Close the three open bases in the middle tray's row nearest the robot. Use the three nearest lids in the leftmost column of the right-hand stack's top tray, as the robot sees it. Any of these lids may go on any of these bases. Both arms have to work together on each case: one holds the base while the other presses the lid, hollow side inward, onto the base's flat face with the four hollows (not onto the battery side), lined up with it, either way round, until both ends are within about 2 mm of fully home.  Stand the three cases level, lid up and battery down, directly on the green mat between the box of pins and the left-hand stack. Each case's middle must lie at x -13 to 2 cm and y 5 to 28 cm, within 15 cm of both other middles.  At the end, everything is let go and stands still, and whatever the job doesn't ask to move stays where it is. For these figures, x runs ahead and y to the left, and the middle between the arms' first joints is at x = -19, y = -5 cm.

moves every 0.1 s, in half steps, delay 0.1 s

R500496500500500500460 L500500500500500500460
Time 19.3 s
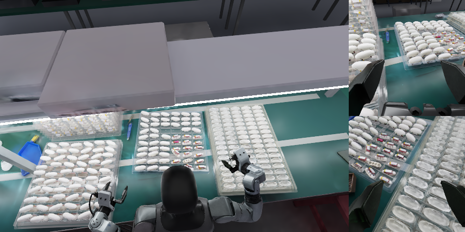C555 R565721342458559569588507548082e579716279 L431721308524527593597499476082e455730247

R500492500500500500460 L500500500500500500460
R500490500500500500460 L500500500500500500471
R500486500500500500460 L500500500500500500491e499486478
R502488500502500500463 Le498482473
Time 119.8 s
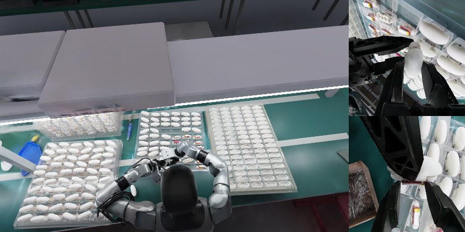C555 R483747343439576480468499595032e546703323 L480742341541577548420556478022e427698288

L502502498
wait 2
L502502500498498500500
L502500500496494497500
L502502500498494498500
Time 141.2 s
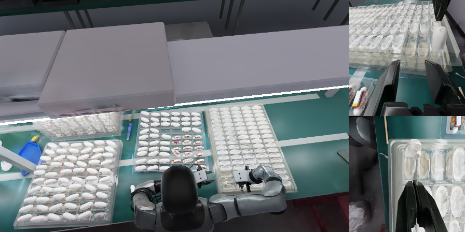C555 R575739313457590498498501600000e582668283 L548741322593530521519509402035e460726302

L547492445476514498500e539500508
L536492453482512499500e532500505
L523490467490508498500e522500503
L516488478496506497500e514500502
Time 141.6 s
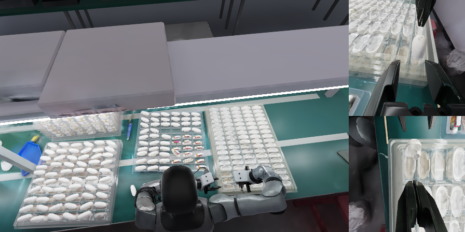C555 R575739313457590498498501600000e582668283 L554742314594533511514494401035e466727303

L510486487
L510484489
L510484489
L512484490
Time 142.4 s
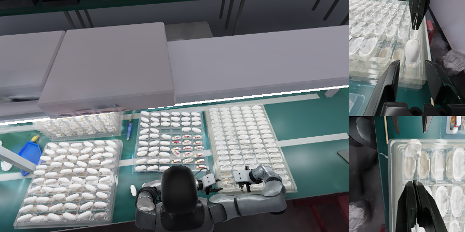C555 R575739313457590498498501600000e582668283 L556740312594532509512493401035e467727303

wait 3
L506500501500502500500
L512500502498504500500
L514504504498504500500
L511506508498504500500
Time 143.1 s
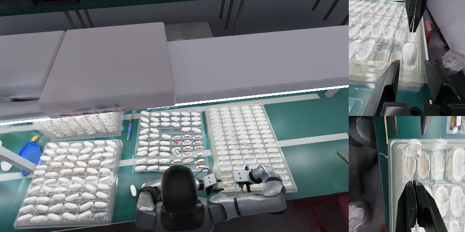C555 R575739313457590498498501600000e582668283 L558740312595532507510493401035e468726303

L511506508
L507504507
L507504507
L507506505
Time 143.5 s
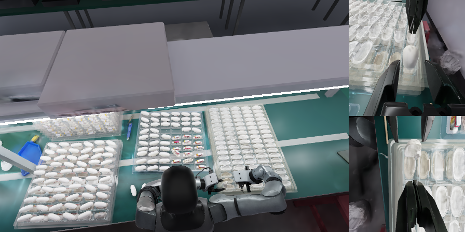C555 R575739313457590498498501600000e582668283 L559740312595531505508492401035e470726304

L509506505500500500500
L509506505
L509506505
L507504505
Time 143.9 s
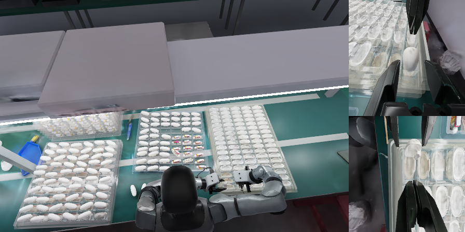C555 R575739313457590498498501600000e582668283 L561741312595531504507491401035e472726304

L507506505
L509506505
L510506504
L508506503
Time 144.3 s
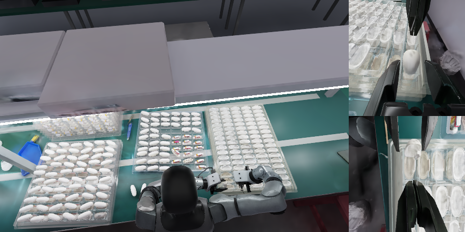C555 R575739313457590498498501600000e582668283 L563742312595531504507491401035e473726303

L503504505
L502502502
L501502504
hold
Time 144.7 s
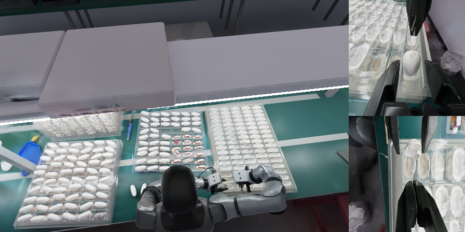C555 R575739313457590498498501600000e582668283 L563742312595531504507491401035e474726303

hold
hold
hold
hold
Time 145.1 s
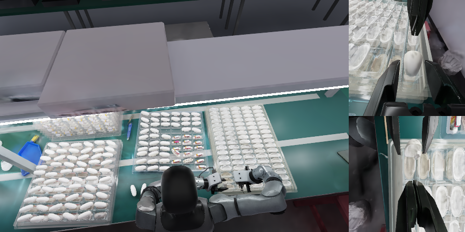C555 R575739313457590498498501600000e582668283 L563742313595531505508491401035e474726303

L500500500500502500494
L500500500500502500494
L500500500500500500488
L500500500500500500488
L500500500500500500488
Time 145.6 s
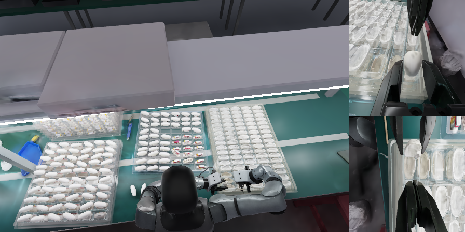C555 R575739313457590498498501600000e582668283 L563742313595532504507492401025e474726304

L500500498500500500488
L500500500500500500494
L500500500500500500494
L500494500500500500494
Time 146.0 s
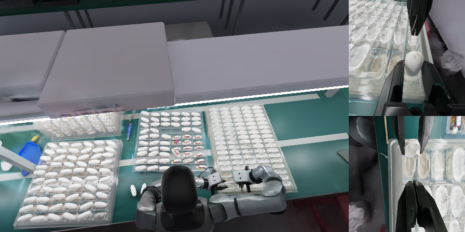C555 R575739313457590498498501600000e582668283 L563742313595531504507492401022e474726304

L500490500500500500504
L500478498
L500470500
L498474498
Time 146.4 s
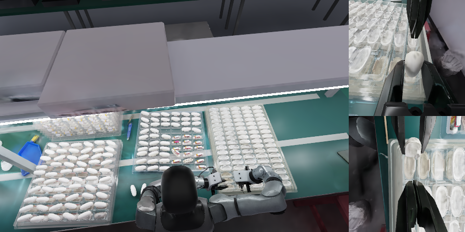C555 R575739313457590498498501600000e582668283 L564740313595531504507493400023e474725304

L498474500
L498472500
L500466502
L500474500
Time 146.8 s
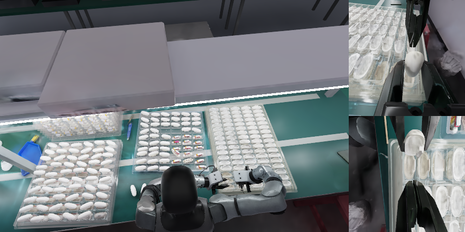C555 R575739313457590498498501600000e582668283 L564735313595531504507493400023e475724306

L500484500
L498494500
hold
hold
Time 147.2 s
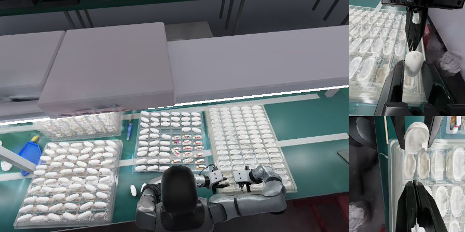C555 R575739313457590498498501600000e582668283 L564733313595531504507493401023e475723307

hold
hold
L497500508500498500500e496500499
L487506528506490499500e488502500
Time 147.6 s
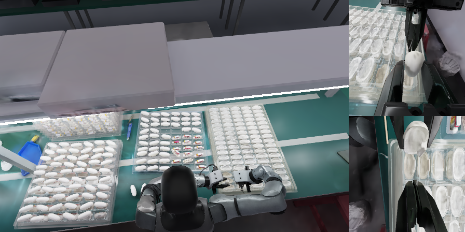C555 R575739313457590498498501600000e582668283 L564732313595531504507492401023e475723307

L472512560514478500500e476504498
L453516594524466500500e460508496
L434516613533458499500e451508492
L411512632542452501500e439508488
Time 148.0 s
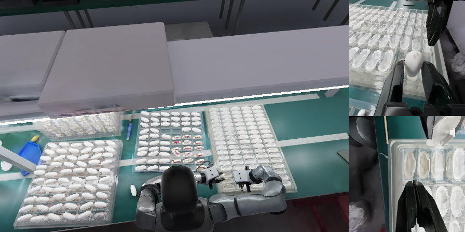C555 R575739313457590498498501600000e582668283 L558735324593532519520500402023e470724306

L390506635550448502500e432504483
L370498630560448507500e426502478
L352488617567452511500e419496473
L343476595572458515500e418490467
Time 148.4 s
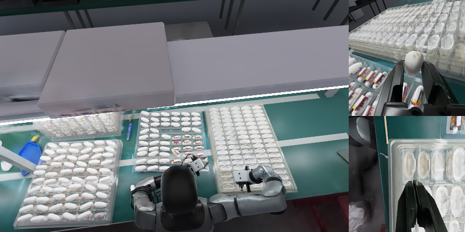C555 R575739313457590498498501600000e582668283 L537739346580525555548528417023e458724303

L342466568576466522500e417482463
L352458538577474528500e420474457
L365454509574486532500e422466453
L383456484571498537500e429460450
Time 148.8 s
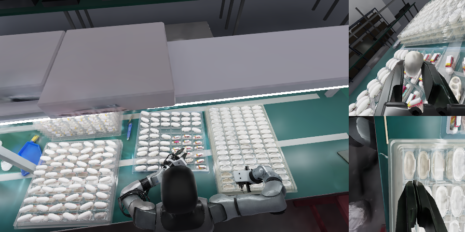C555 R575739313457590498498501600000e582668283 L509735358563507577555566449023e443720296

L403464462565508540500e435452449
L424474444558516543500e443448453
L440488430546524544500e451444454
L452500422536530544500e460444455
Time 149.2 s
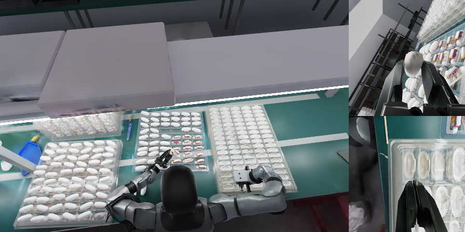C555 R575739313457590498498501600000e582668283 L491730352566495575534591476023e432712288

L460510419526532542500e468444459
L466516422518532541500e475446464
L469520426511528536500e482452471
L473522437506524529500e488460476
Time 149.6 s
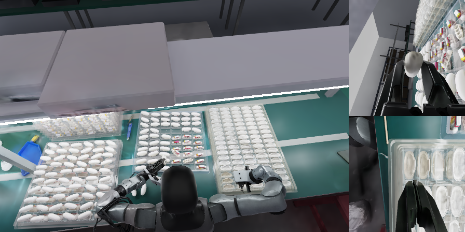C555 R575739313457590498498501600000e582668283 L484731339579502562508599487023e426703281

L477520450503518523500e493468483
L483516467500512516500e496480489
L489512482498506510500e497488493
L491510493497502506500
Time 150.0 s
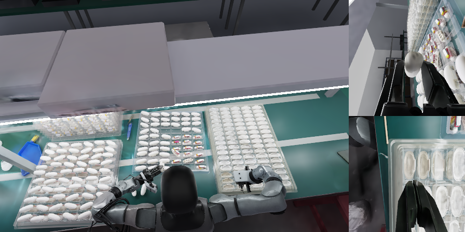C555 R575739313457590498498501600000e582668283 L481733332584510553495599490023e425698278

L490508496
L490508498
L490508498
L490510498
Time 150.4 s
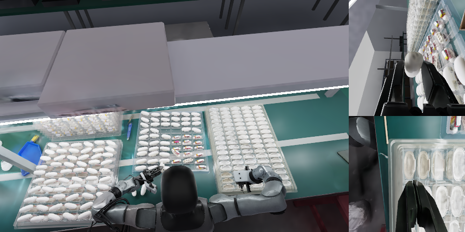C555 R575739313457590498498501600000e582668283 L481733331585510552495599490023e425698278

L492508499
L494506499
L496504499
L498504500
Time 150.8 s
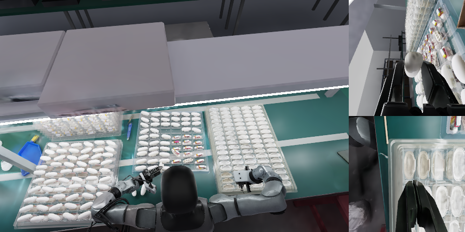C555 R575739313457590498498501600000e582668283 L481733331584512552493599489023e425698278

hold
hold
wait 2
R486500510505486495540
R473500518512472490540
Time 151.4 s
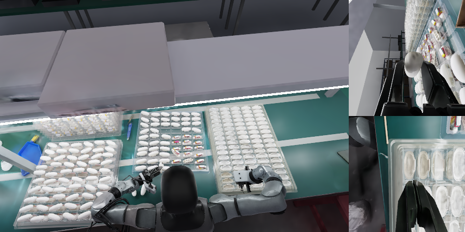C555 R574739313457590498497501600005e582668283 L480734331584512552493599489023e425698278

R463500527514460486536
R463498527515458484516
R463498529515458484505
R461498528516458486500
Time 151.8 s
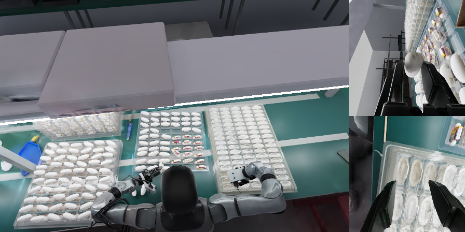C555 R569739317464593496476495597046e582668283 L480734331584512552493599489023e425698278

R459500530516456486500
R461498530517456484500
R461498530517456484500
R463496531517456484500
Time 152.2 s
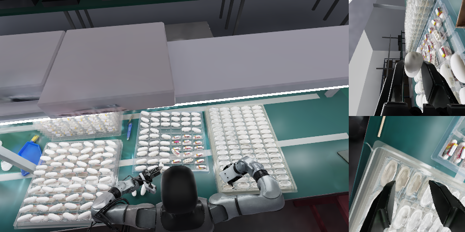C555 R562739322472596497452489587046e582670285 L480734331584512552493599489023e425698278

R461496532517456484500
R461496532519456485500
R461496532519458485500
R463494533519458485500
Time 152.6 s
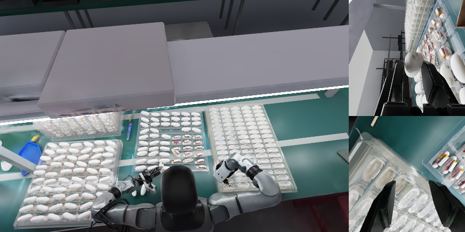C555 R555739327481598499431488572046e583673290 L480734331584512552493599489023e425698278

R462494535519458485500
R462494535521456485500
R460494534521456485500
R460494534521456485500
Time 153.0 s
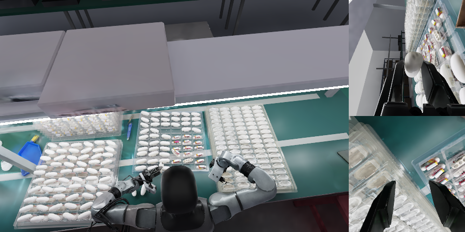C555 R549739331489599503415488551046e582678296 L480734331584512552493599489022e425698278

R460504534518456487500
R462516535518458487500
R464534533518460487500
R473540530518466487500
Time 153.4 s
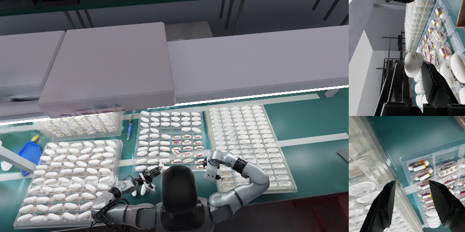C555 R541742336494599509404492527046e580684303 L480734331584512552493599489022e425698278

R477538529516472488500
R482532524513478492500
R483526520511480494500
R485518516511484496500
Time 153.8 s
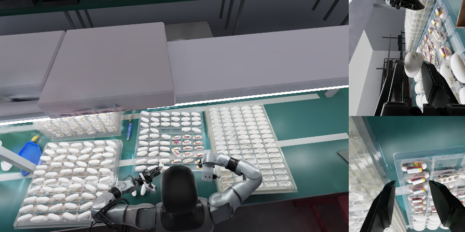C555 R538750339498599515401497511046e576689308 L480734331584512552493599489022e425698278

R486514514509486497500
R488510512506490499500
R488508512506490499500
R488506512506490499500
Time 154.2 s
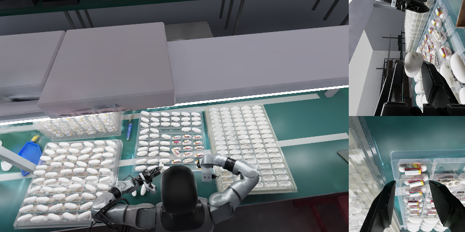C555 R537753340500598518400499505046e575692310 L480734331584512552493599489022e425698278

R486506510506490499500
R486506510506490499500
R489502508506492501500
R491498507504496501500
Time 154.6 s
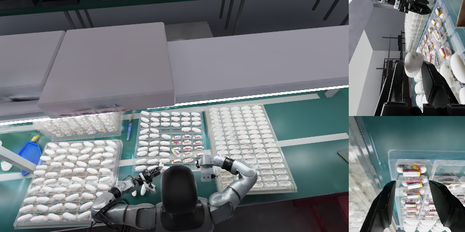C555 R536755341500598519400500500046e573693311 L480734331584512552493599489022e425698278

R491494507
R491494507
R491492507506498503500
R491492507506496503500
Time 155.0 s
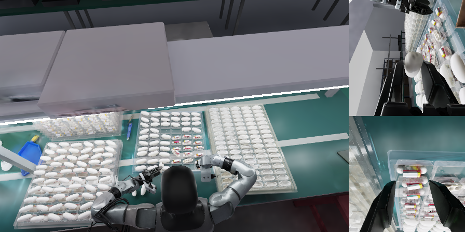C555 R536756341501598519400501500046e573694311 L480734331584512552493599489022e425698278

R491492505
R493494505
R495496503
R498496502
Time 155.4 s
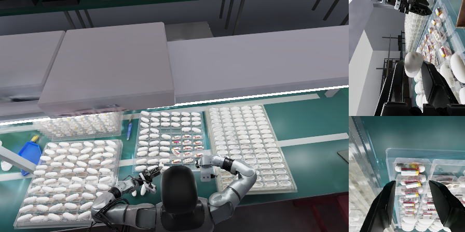C555 R535755342500598521400500499046e573693311 L480734331584512552493599489022e425698278

hold
hold
hold
hold
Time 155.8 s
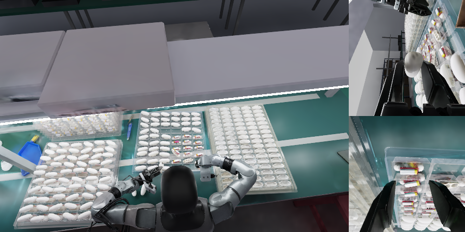C555 R535755342499598521400500498046e573694311 L480734331584512552493599489022e425698278

R505512505500506500500
R507524509500510500500
R508532511498510498500
R509534507498506498500
R508526503
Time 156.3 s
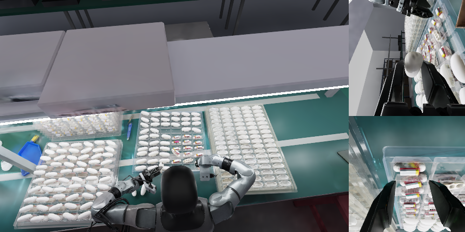C555 R535758344500598521400499502046e572695312 L480734331584512552493599489022e425698278

R508522501
R506520501
R504520499
R504518499
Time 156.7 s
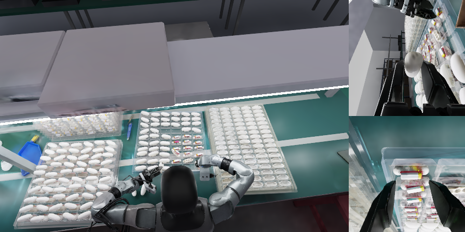C555 R535761344500598522400499502046e572697312 L480734331584512552493599489022e425698278

R502520498
R504520501
R502518500
R504514499
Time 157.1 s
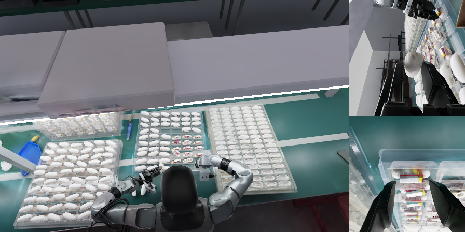C555 R535763345500598522400499502046e571698312 L480734331584512552493599489022e425698278

R505510495
R505506495
R503506494
R503506496
R503506496
R503504496
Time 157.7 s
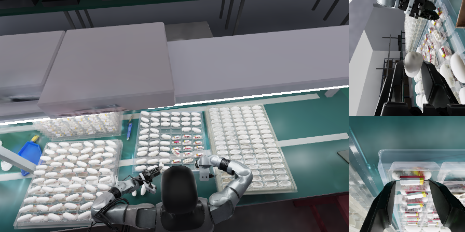C555 R535764345500598521400499503046e571698313 L480734331584512552493599489022e425698278

R502504498
hold
hold
hold
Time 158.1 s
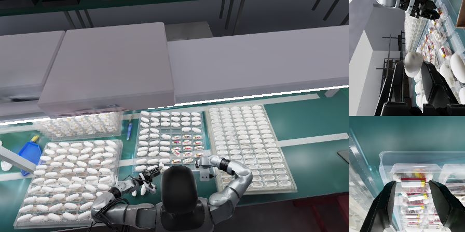C555 R536764345501598521400500503046e571698313 L480734331584512552493599489022e425698278

hold
R500500498500500500492
R500500498500500500492
R500498500500500500484
R500498500500500500484
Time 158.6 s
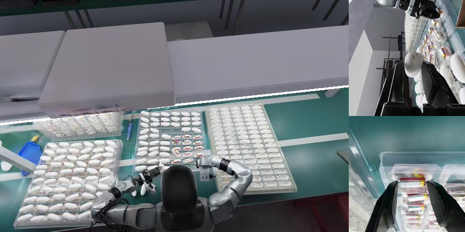C555 R536764345501598521400500503038e571698313 L480734331584512552493599489022e425698278

R498500498500500500484
R498500500500500500484
R498500500500500500492
R500500500500500500492
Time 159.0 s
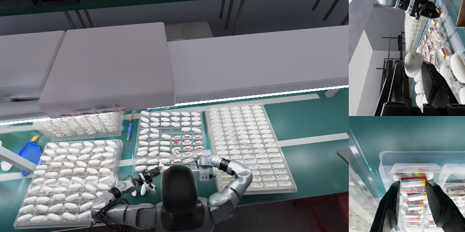C555 R536764345501598521400500503033e571698313 L480734331584512552493599489022e425698278

R500494500500500500492
R500488500
R500472500
R497458504
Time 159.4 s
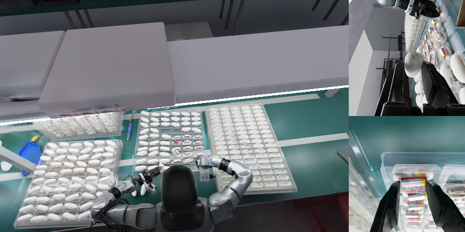C555 R536764344501598521400501503033e571698312 L480734331584512552493599489022e425698278

R495446503
R496442501
R496460499
R496480501
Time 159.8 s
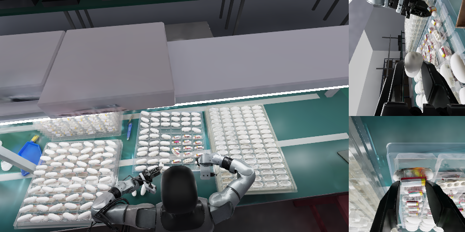C555 R536756345501598521400501503033e572694312 L480734331584512552493599489022e425698278

R496494501
R497494504
R497494506
R497494506
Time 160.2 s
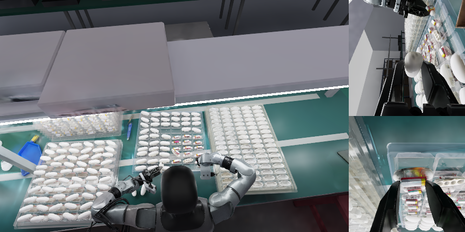C555 R536755344501598520400501502033e573693312 L480734331584512552493599489022e425698278

R499496504
hold
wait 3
R490492496489508508490
R479486493477516517490
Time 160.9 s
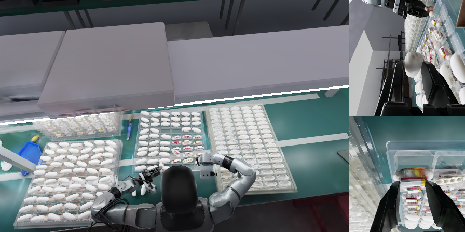C555 R535754345500598520400499503033e572693312 L480734331584512552493599489022e425698278

R471484489470522524490
R470484487468524525490
R470482487468524525490
R468480487466524525490
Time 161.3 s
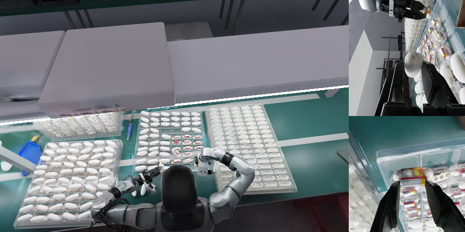C555 R531751343489599505402489517033e571692314 L480734331584512552493599489022e425698278

R466480487466524525490
R466480487467524527490
R467478489467524527490
R467478489467524527490
